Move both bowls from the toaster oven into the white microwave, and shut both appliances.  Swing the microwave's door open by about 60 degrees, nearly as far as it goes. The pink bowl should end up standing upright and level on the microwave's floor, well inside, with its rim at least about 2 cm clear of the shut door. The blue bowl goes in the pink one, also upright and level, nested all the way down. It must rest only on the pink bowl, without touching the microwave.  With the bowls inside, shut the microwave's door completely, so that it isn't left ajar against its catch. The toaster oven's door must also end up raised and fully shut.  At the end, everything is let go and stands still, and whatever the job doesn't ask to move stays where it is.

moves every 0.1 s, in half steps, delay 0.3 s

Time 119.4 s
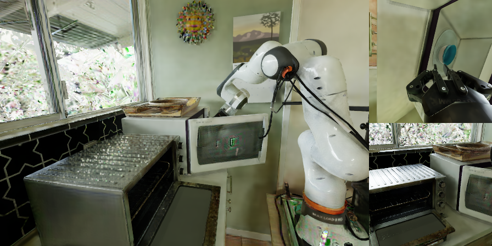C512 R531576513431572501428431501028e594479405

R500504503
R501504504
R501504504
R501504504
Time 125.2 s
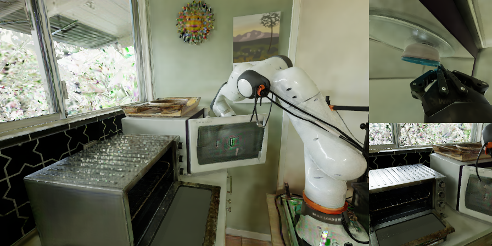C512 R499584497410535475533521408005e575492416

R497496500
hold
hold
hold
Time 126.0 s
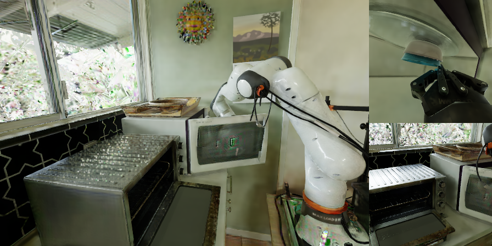C512 R497583498409533476532522408004e575493417

hold
R503500500499500496497
R503500500500500492497
R501502499500500489497
R503502497500500486497
R504504496500500480497
R503504494499500479497
R503502494500500477497
R503500494499502479497
R504498493499502482497
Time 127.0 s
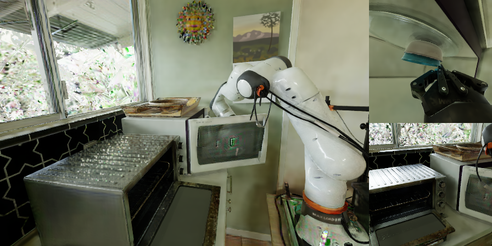C512 R498583499410536476533522408004e575493416

R506498494500502483497
R507500493500502486497
R506502494500502489497
R506502494500502492497
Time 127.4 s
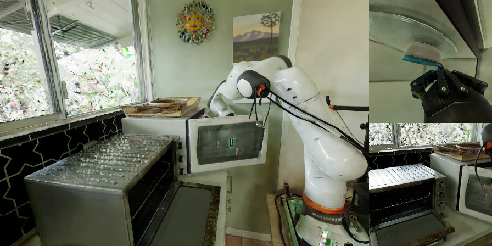C512 R497584498412542476535520408004e574492415

R506502494500502492497
R506502494500502492497
R506502494500502492497
R506502494500502492497
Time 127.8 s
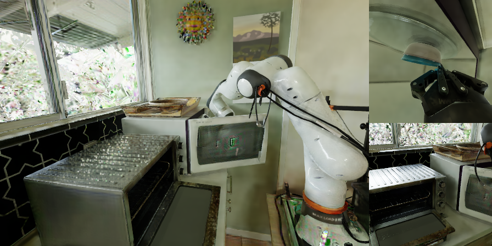C512 R497584498413543476535519408004e574492414

R506502494500502492497
R506498494499502493497
R504494493
R504496493
R506498494
R504500496
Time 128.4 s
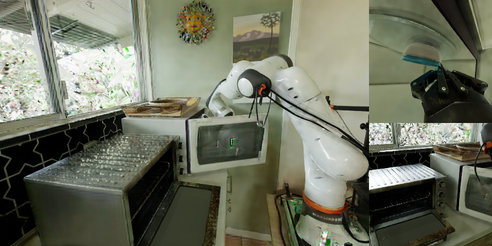C512 R497584498415546476535518408004e574492414

R503500497
hold
hold
hold
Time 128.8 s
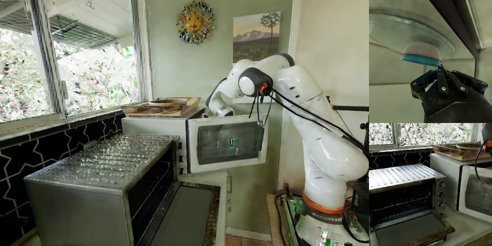C512 R498584498415547477535518408003e575491413

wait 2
R497500500
R496500501
R494500503
R496500504
R496500504
R496500504
R496500504
R496500504
R496500504
R496500504
R496500504
R496500504
R496500504
R497502503
R497502503
R500502503
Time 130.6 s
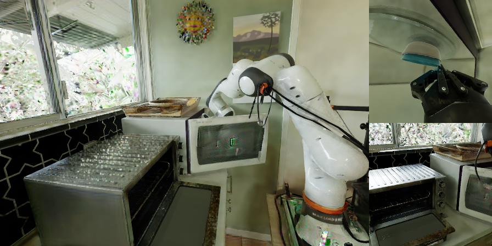C512 R498584498415547476535518408003e575491413

R500502503
R501502504
R501504504
R501504504
R500504503
R500504503
R499502501499500501517
R499500501500500503517
R499498501500500503515
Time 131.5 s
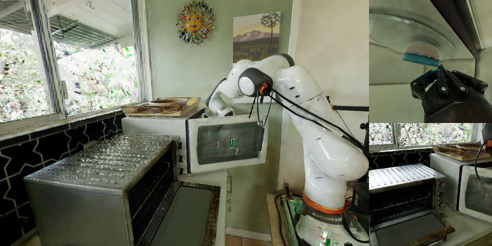C512 R498584498415547476535518408003e575491413

R500498500501498501506
hold
hold
hold
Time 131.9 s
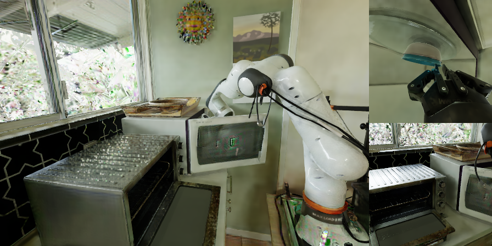C512 R497584498415546477535518408020e575491414

hold
hold
hold
hold
hold
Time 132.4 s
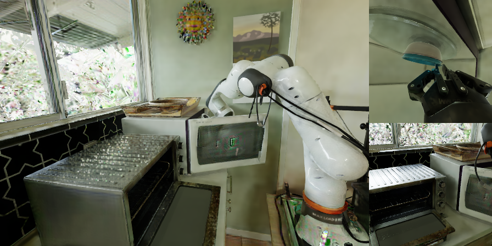C512 R497584498414546476535518408020e575491414

hold
hold
hold
R510492502
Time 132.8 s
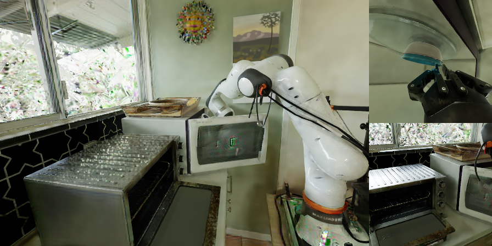C512 R497584499414546476535518408020e575491414

R517484503
R531476506
R542470506
R565464504
R582458501
R595462492494502500500
R602470479492506500500
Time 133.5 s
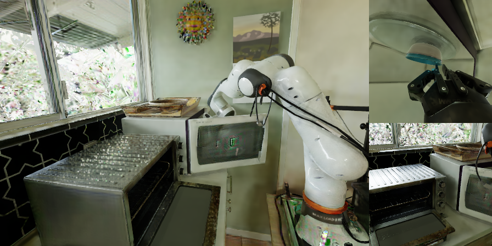C512 R501583501415546477535519408020e576491414

R595480472490508501500
R567484471479516498500
R541486477470524495500
R523488481461532491500
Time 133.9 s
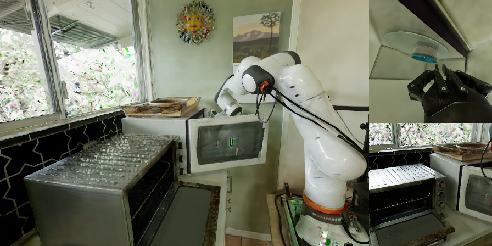C512 R514579503415548477534518408020e581488415

R514492489458536488500
R511492492456538487500
R511492492456540487500
R513492493456540487500
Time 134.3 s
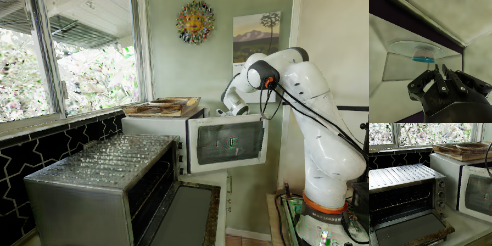C512 R521578503414546481524505403020e585485414

R513492493456540487500
R516492493455540488500
R516494493454540487500
R517496492455540485500
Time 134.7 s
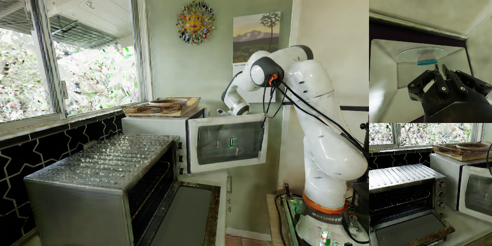C512 R522578505414549487506484401020e587484412

R517496492455540485500
R514496492455540485500
R514496492455542488500
R517496492455542488500
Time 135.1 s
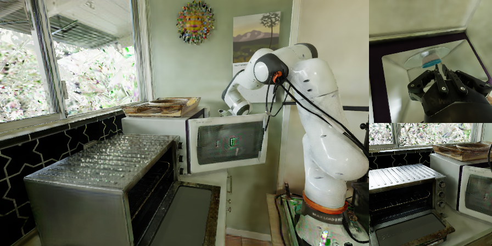C512 R523577507415552492486464408020e590482410

R517498492455540488500
R517498492454540487500
R518498493455540485500
R517498495455540485500
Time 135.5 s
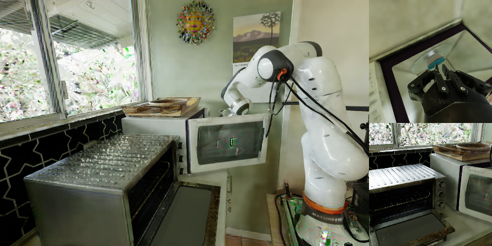C512 R524576509417556497467448421020e592480408

R516498496456542487500
R514498497456542487500
R514498497456542487500
R514496500456540487500
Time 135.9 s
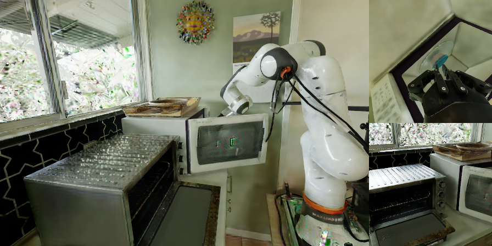C512 R526576511421561500450436442020e594480407

R514496503456540487500
R513494504456540487500
R514496506458540485500
R510498504465534487500
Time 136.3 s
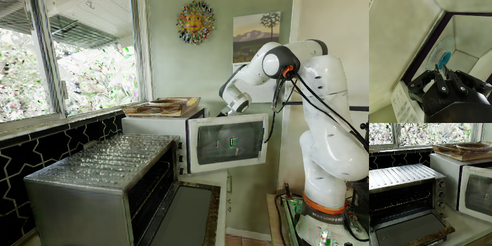C512 R528576512425566501438429467020e595479406

R508500503472530488500
R507504502482520490500
R506506500489514491500
R504506499493510493500
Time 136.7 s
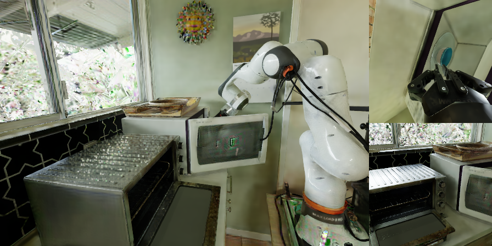C512 R530575513428569500431428491020e595479406

R503506500494508494500
R503506500497506494500
R503506500497506494500
R501506499497504494500
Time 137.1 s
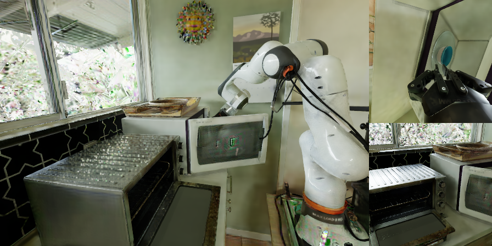C512 R530575513429570500430429498020e595479406

R500504497
R501504499
hold
R503502500
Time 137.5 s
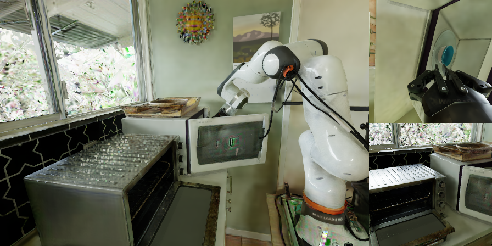C512 R530575513430572501428430501020e595479405

hold
hold
hold
R523480495
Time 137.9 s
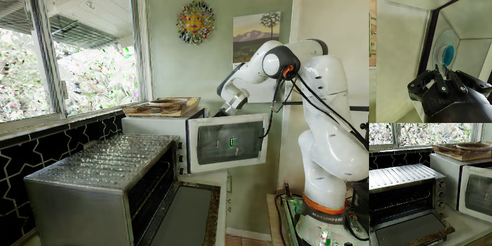C512 R530575513431572501428431501020e595479405

R544460491
R570422486
R584386477500502506500
R577354470500508508493
R561336463500510511493
R545324457500514511488
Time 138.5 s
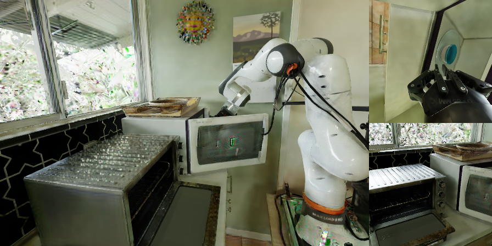C512 R538572514436577501423436501020e601477404

R537322455498516507493
R543342436500522503489
R552364416499528499495
R555410399499528499495
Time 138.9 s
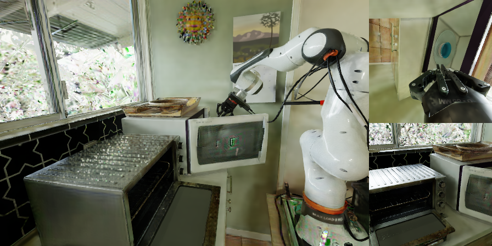C512 R549551513438578506422438507009e626475398

R556446388499526501500
R554476383499524504500
R540490406500518506500
R537496409503518506500
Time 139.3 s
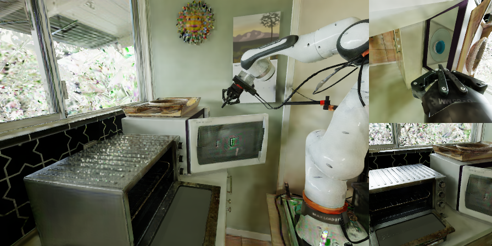C512 R557531506441579515423439518000e641476385

R537500409504520504500
R541502402504524504500
R535500416504520504500
R538500413506520503500
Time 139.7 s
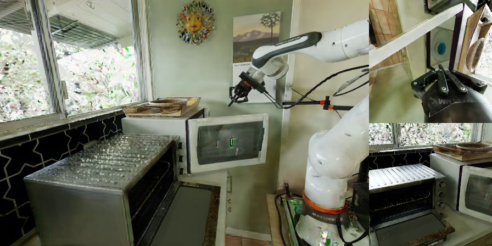C512 R563529493442579520426439527000e650481370

R541500410506522503500
R544502405504526501500
R537502417504520501500
R540504414504520501500
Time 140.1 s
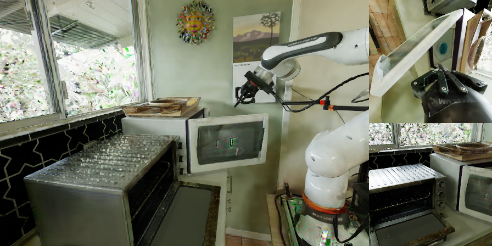C512 R568529483444578527430438535000e654487356

R544506407503522500500
R548508400501524501500
R540508414503520500500
R539528420503518500500
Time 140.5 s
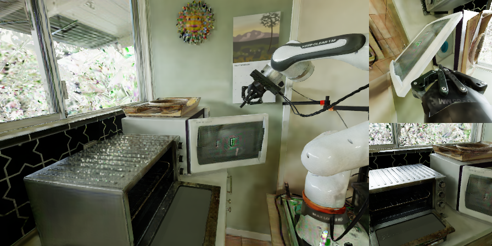C512 R574528473446577534435436542000e656496341

R537552423501518499500
R532560433501516499500
R522576454501510499500
R513588476503506497500
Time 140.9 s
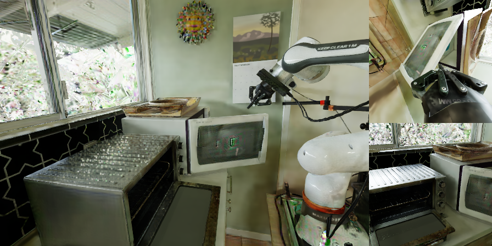C512 R579529462449577540441436549000e655508327

R507576490e477538464
R503556520504498499500e482488495
R501536544504494499500
R498522564503490500500
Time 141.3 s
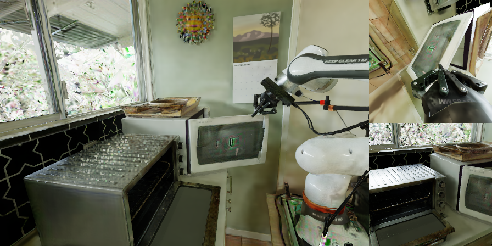C512 R582539456452577542443436552000e653518319

R495516578500486500500
R486512592499484499500
R476506601497482497500
R474502600497482497500
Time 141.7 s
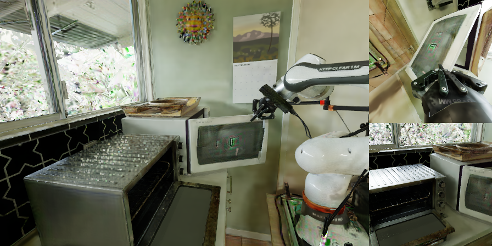C512 R582544461451576544443435550000e653515321

R469502603496482496500
R463502605497482497500
R460500608497482497500
R468500584499486499500
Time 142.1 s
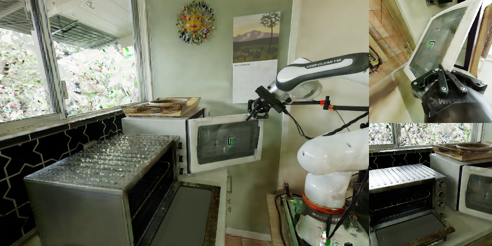C512 R580545472449575541441434547000e654501334

R462500584499486499500
R456498584500486497500
R449496591500484500500
R458494574500486500500
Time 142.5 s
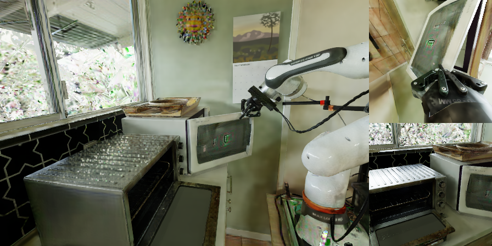C512 R575546485447576537437436544000e654489351

R452496577501486501500
R446494580503486500500
R438494585503484500500
R449494568503488500500
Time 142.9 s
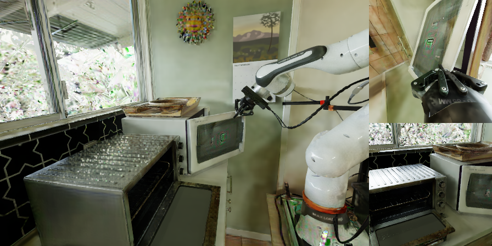C512 R570546495446577533435436541000e651482365

R442494570503488500500
R437494570501486501500
R428494575501484501500
R442494561501488501500
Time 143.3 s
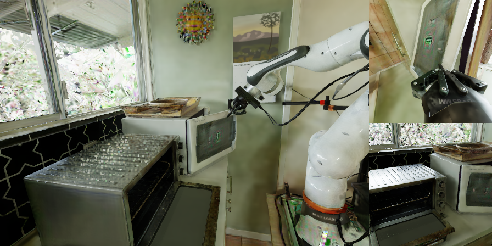C512 R563546504444577530433436537000e645478377

R435494560501486499500
R430494557501486499500
R424492557500484500500
R440492544500486500500
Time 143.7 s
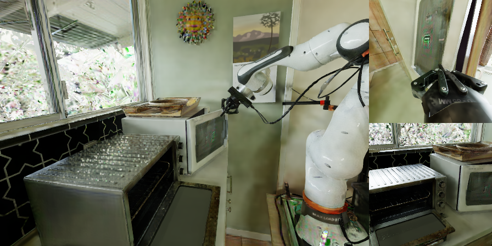C512 R554546512442577528431436534000e638475387

R443492542500486500500
R447492535500488500500
R450492532501488501500
R459492526501490501500
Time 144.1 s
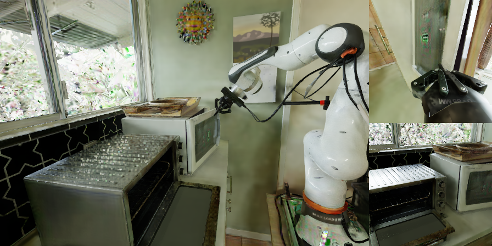C512 R545546519442577526429436531000e628474394

R463492522500490503500
R463490519500490503500
R459486518501492504500
R456482515503492506500
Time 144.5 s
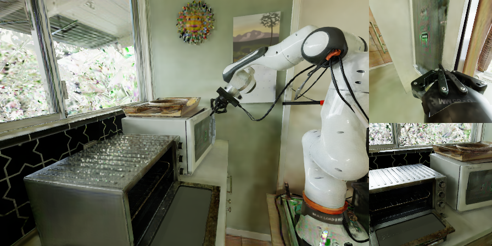C512 R540547522442578524428437529000e621474398

R453482518504492504500
R452482516504492504500
R453482515503492503500
R462484512501494504500
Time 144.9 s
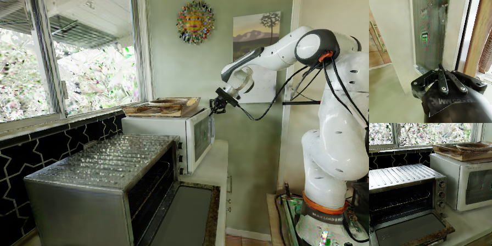C512 R539548523441578522427438528000e617474399

R472484508501494504500
R484488504500494506500
R490490501500494506500
R492492500500494506500
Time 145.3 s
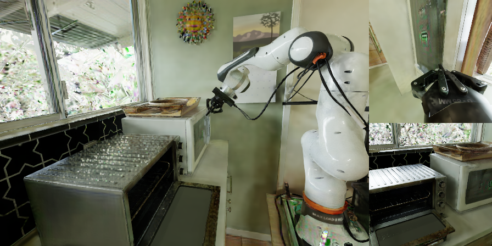C512 R534547525441578522427437526000e613475401

R492492500499494504500
R494494500
R496496501
R496496501
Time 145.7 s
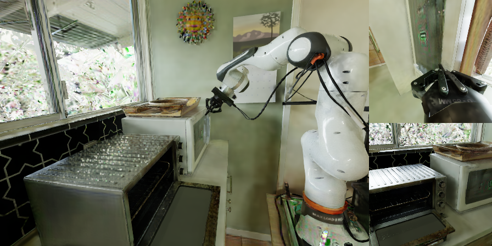C512 R533546525440577522427437526000e612475401

R496496501
R496496501
R496496501
R496496501
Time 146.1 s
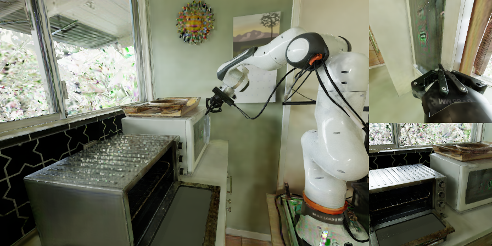C512 R533546525440577520427436525000e611475401

R496496501
R496496501
R496496501
R496496501
R520500486
R544504468
R544506468
R563516444500498503500
R575526425499494501500
R581532408499492501500
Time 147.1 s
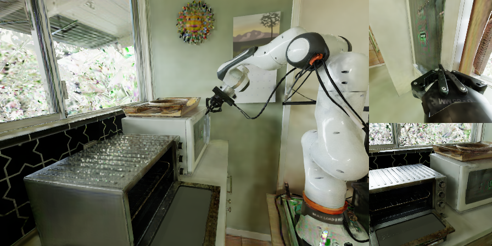C512 R534545525439577521427436524000e612475401

R566528416500492503500
R545532403498484507500
R527540393498474507500
R519550381498466507500
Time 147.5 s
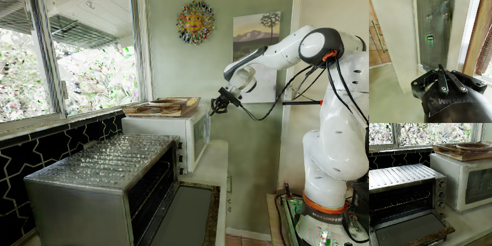C512 R542547520439577520427436524000e621474398

R516544401499472504500
R512546397497470506500
R509548391498466507500
R506554383497462508500
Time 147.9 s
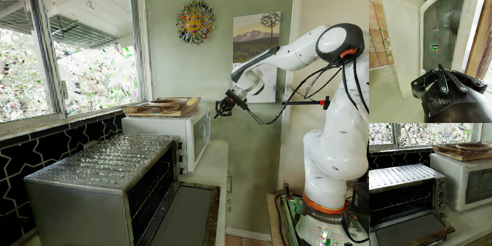C512 R545550510434574513428433518000e631474394

R505556376496458510500
R502556373494458511500
R501554374496458513500
R499554373496458513500
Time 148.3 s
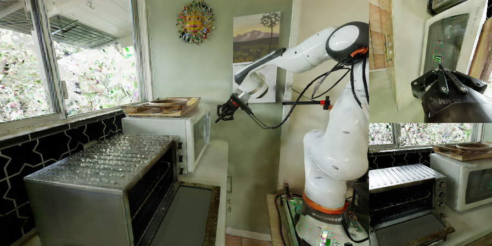C512 R545555499431572504428431508000e637475392

R498556371496456513500
R499554373496456513500
R499556373496456513500
R501556371496456513500
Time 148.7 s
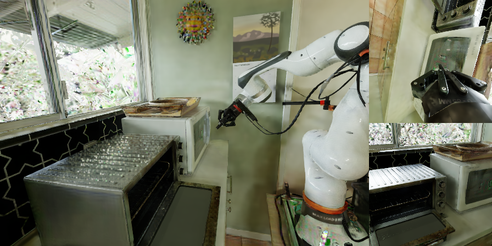C512 R544560486428569490431428496000e642477392

R501556371494458511500
R501556371496456510500
R501558368496456510500
R501556371496456510500
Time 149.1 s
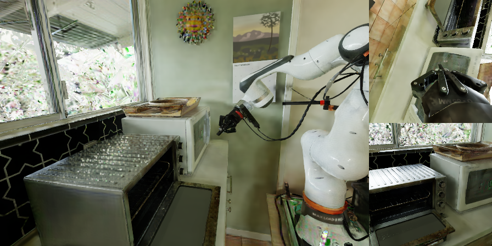C512 R543566472428564475437424485000e646479393

R502558370496456510500
R505558370496456513500
R506556371496456513500
R505556370494454511500e518514530
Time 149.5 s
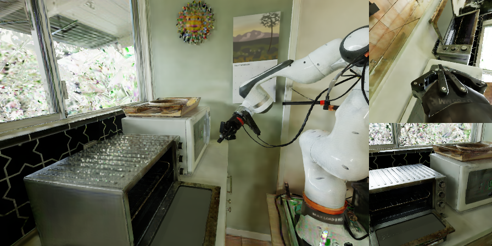C512 R541571459430560461444420476000e648480395

R506556369496454510500e512512533
R505558370496454510500
R503566374497458508500
R505574378496462507500
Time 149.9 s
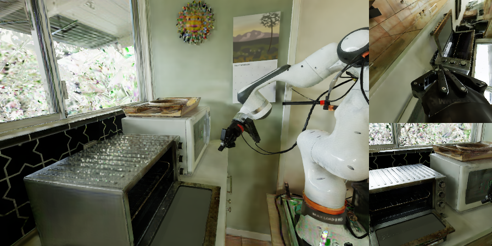C512 R540577445435556448454417468000e649481399

R507566398496470504500
R503568408497476503500
R497570417497480503500
R491578419499486501500
